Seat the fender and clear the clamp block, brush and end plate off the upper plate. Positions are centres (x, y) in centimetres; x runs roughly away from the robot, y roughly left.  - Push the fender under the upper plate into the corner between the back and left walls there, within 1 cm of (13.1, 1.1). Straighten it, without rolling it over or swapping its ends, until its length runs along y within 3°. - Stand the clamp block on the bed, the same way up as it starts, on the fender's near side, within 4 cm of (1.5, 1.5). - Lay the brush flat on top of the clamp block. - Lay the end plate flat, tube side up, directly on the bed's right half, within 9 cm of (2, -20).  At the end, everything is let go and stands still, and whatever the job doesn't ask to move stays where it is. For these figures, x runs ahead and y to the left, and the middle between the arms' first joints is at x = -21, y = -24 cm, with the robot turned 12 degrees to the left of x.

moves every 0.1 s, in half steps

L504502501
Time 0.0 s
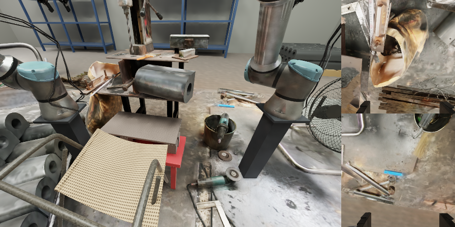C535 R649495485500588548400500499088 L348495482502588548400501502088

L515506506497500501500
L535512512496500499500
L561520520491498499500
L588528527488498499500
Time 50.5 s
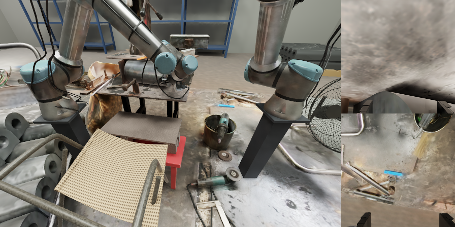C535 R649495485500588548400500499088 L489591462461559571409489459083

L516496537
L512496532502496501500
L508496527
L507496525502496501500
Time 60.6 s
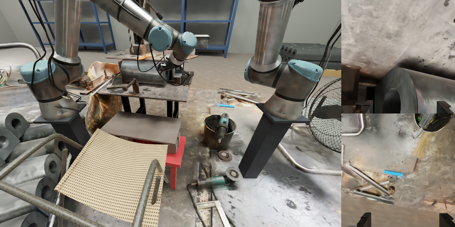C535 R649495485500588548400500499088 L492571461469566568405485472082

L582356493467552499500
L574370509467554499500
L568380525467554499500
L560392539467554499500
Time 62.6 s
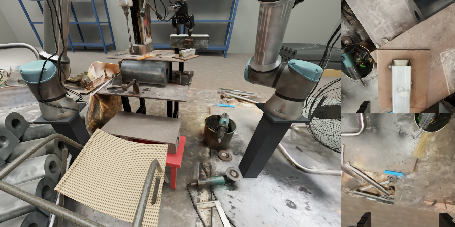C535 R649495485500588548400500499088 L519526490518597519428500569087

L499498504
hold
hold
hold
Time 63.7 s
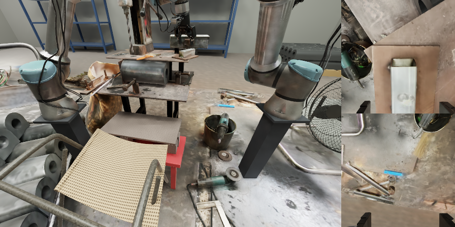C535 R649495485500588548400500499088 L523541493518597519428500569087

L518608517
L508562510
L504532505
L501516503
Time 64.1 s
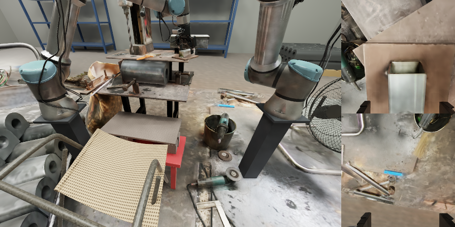C535 R649495485500588548400500499088 L525552495518597519427500569087

L500508500
hold
hold
L500494500
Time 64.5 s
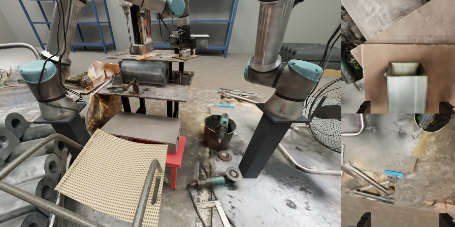C535 R649495485500588548400500499088 L525553495518597519427500569087

L500494500
L500494500
L500494500
L500494500
L500494500
L500496500
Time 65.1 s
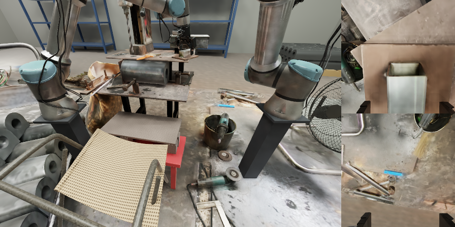C535 R649495485500588548400500499088 L525552495517597519427499569087

hold
hold
hold
hold
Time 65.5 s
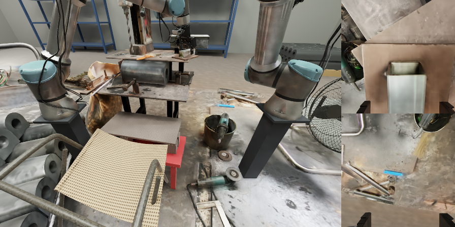C535 R649495485500588548400500499088 L525552495518597519427500569087

L500502500500498500460
L500502500500498500460
L500502500500498500460
hold
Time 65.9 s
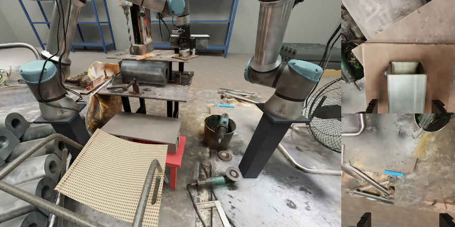C535 R649495485500588548400500499088 L525552495518596519427500568071

L500502500500500500460
L501502498499500502460
L501502498499500502460
L501502498499500502460
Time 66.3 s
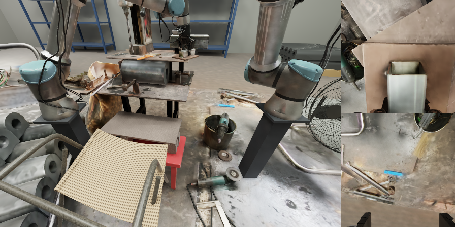C535 R649495485500588548400500499088 L525552495518597519427500568040

L500502500500500500460
L500502500500500500460
L500502500500500500460
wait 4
L500494500
L500486500
L501472498
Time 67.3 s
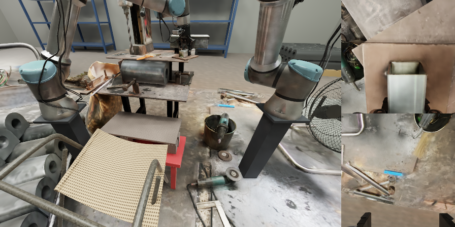C535 R649495485500588548400500499088 L525552495517597519427500568040

L499458497
L497440486501498498490
L491426474499494497490
L482410449501488496490
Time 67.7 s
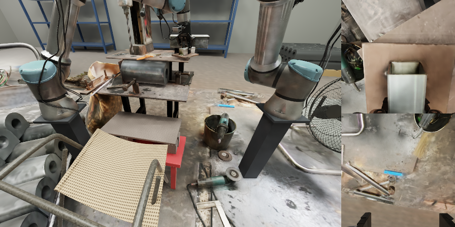C535 R649495485500588548400500499088 L524548493516597519426499567040

L472402427502482497490
L464400407501478498490
L457400393501474498490
L453400385501472498490
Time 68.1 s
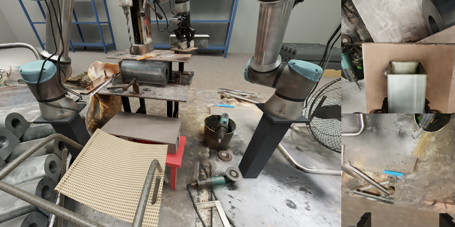C535 R649495485500588548400500499088 L521537483515597520421499561040

L450400378501470498490
L448402377501470498490
L448402377501470498490
L448402377501470498490
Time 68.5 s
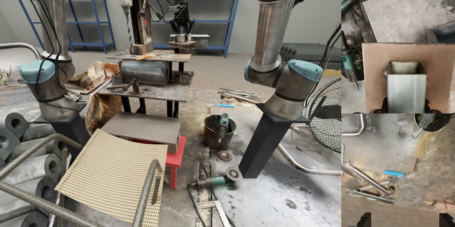C535 R649495485500588548400500499088 L516527470512597522415499552040

L447402376501470498490
L448404374501470498490
L448404374501470498490
L458426406501476498490
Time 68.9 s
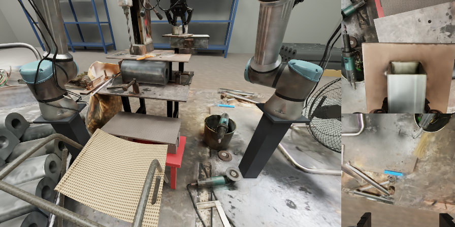C535 R649495485500588548400500499088 L509516453509597523408499539040

L471446436501484498490
L483462464501490498490
L491476484
L496482492
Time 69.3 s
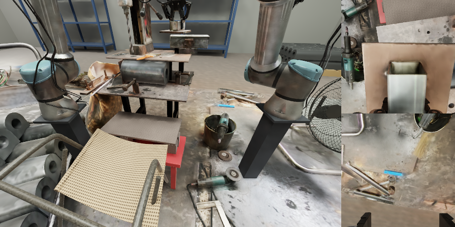C535 R649495485500588548400500499088 L506512447507597524406499534040

L498486499
L500488500
L499492502
L499496502
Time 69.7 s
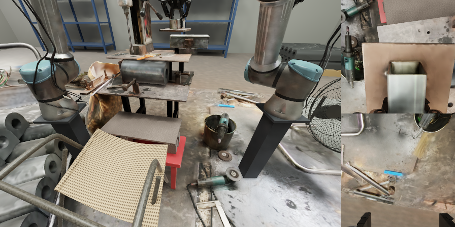C535 R649495485500588548400500499088 L506510447508597524406499534040

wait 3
L502504501
L502504501
L504516501
L516550501
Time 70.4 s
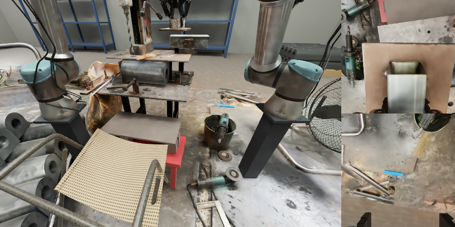C535 R649495485500588548400500499088 L506509447509597525406500534040

L532600503
L545658502
L551712503
L545760502
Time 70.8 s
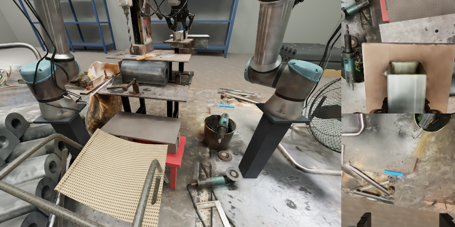C535 R649495485500588548400500499088 L511526447509597524406500534040

L533712501
L517732500
L500744500
L481764499
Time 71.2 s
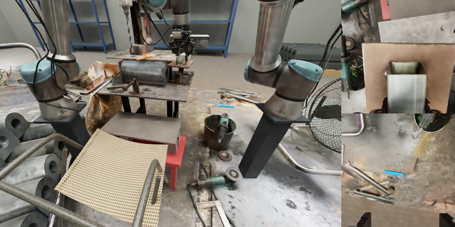C535 R649495485500588548400500499088 L514554448509597524406500534040

L480710498
L463704497
L455684495
L451666498
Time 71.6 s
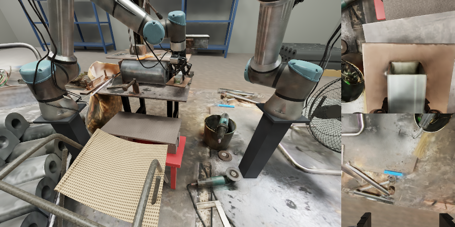C535 R649495485500588548400500499088 L511580447509597524406500534040

L456632497
L468590497
L480554498
L488528499
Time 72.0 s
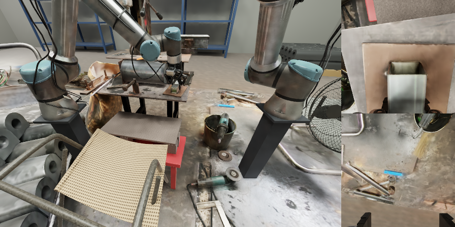C535 R649495485500588548400500499088 L507592447509597524406500534040

L494514498
L496508499
L498504499
hold
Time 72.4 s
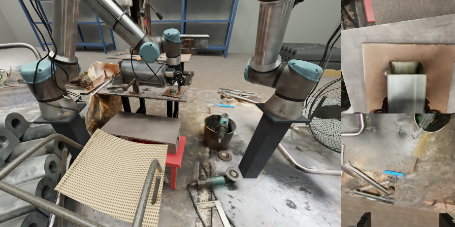C535 R649495485500588548400500499088 L506594447508597524406500534040

hold
hold
L500500500500500500520
L500500500500500500520
L500500500500500500520
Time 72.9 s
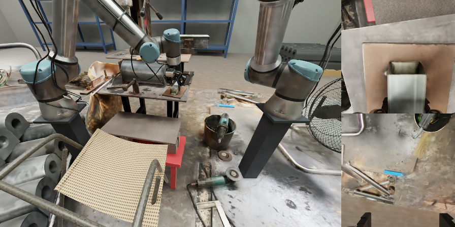C535 R649495485500588548400500499088 L506594447508597524406500534043

L500500500500500500520
L500500500500500500515
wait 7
L499482497
L499462494
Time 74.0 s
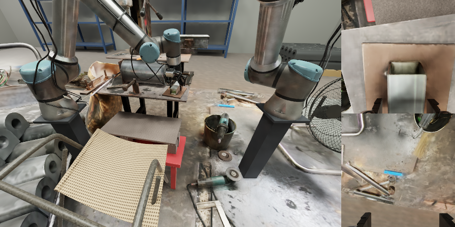C535 R649495485500588548400500499088 L506593447508597524406499534060

L489430495
L480404494501502498500
L449382504502504497500
L422368512504506498500
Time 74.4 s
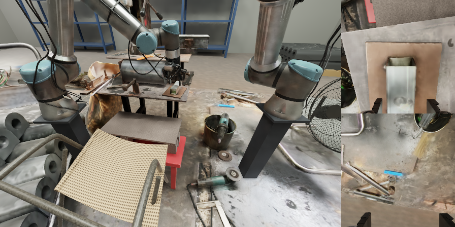C535 R649495485500588548400500499088 L503583447509596525406500535060

L392366523505508496494
L372366531507508497494
L395400525506506499492
L389404528506506499490
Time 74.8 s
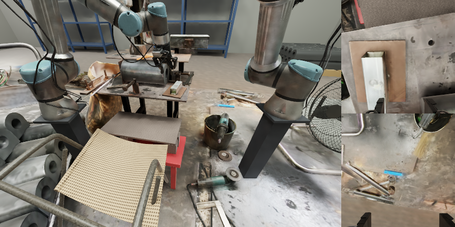C535 R649495485500588548400500499088 L492569449511596526407500537055

L382406530506506499500
L368398533507506497500
L354390536507506497500
L384416527504504498500
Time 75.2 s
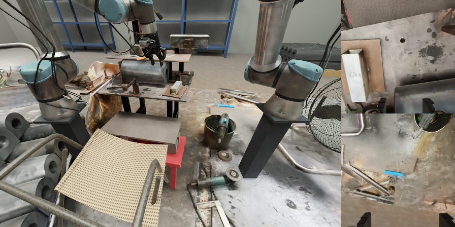C535 R649495485500588548400500499088 L476556453512595529408500540050

L381414528504504498500
L376412529
L362404531504504498500
L351396533
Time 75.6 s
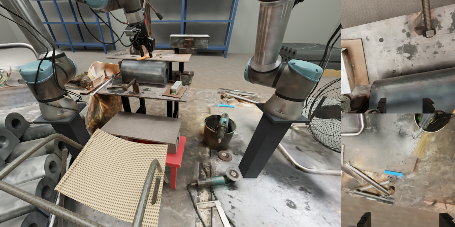C535 R649495485500588548400500499088 L462545457514594530409500541050

L381420525503504499495
L378418525503504499495
L374416525503504499495
L361408529
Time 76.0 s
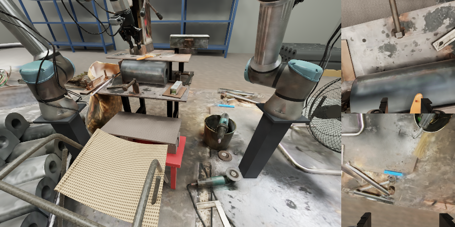C535 R649495485500588548400500499088 L447535460515594531409500542045

L350400531
L382420523
L379416524503502499500
L374414525
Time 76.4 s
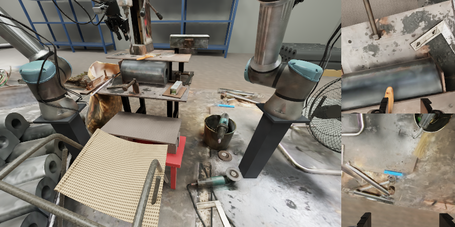C535 R649495485500588548400500499088 L431524463515594531410500543045

L361404529504504498500
L350396531
L382418523504502498495
L378416523503502499495
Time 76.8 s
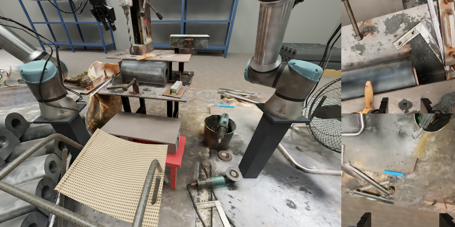C535 R649495485500588548400500499088 L415513467516593532410500544045

L375414523503502499495
L361404526
L350396528501504498500
L382418521
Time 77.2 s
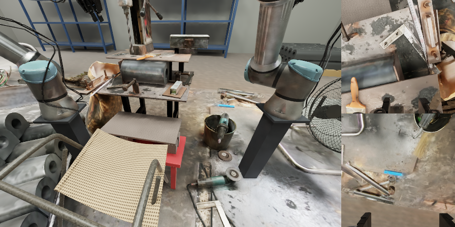C535 R649495485500588548400500499088 L399502470516593533411500545040

L418444514
L452468506
L476484503
L487492501
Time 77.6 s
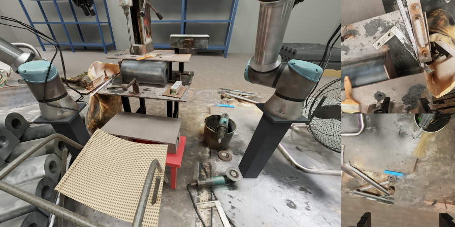C535 R649495485500588548400500499088 L392497471517593533411500546040

L493494500
L496496499
hold
hold
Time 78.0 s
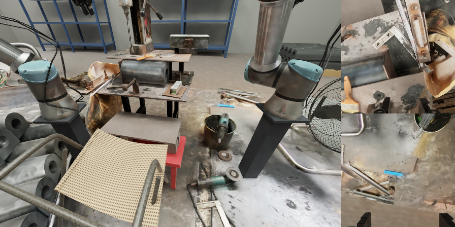C535 R649495485500588548400500499088 L391496471517593533411500546040

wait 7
R497496505500498500500
R486488517498488499500
R470476540494476498500
R447462566491460496500
R421452594485444494500
